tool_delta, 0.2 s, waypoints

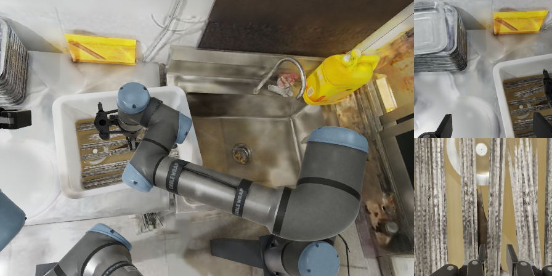R -11 902 304, 0 100 0, -24 0 97, 26. L -252 539 204, -5 88 47, 100 1 9, 88. Camera 955, 26 91 33, 96 -28 0

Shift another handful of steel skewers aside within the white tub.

R499500505500500500501
